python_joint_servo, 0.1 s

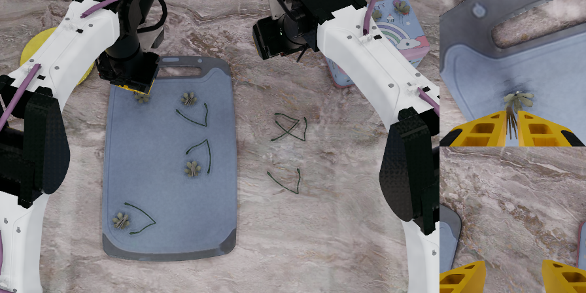R joints 23 127 112 -47 2 2, 499 -96 112, 43 14 -89, 35 -94 1, 45. L joints -18 135 117 -72 1 -1, 437 164 50, -1 0 -100, -28 -96 1, 8. Camera -1 -10 871, 36 2 -93, 1 -100 -2
right.servo_j([0.402, 2.224, 1.946, -0.822, 0.029, 0.038])
right.gripper.move(0.045)
left.servo_j([-0.306, 2.355, 2.042, -1.249, 0.012, -0.020])
left.gripper.move(0.008)

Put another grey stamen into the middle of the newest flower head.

right.servo_j([0.324, 2.148, 1.976, -0.916, 0.009, 0.026])
left.servo_j([-0.307, 2.325, 2.039, -1.239, 0.010, -0.001])
left.gripper.move(0.004)
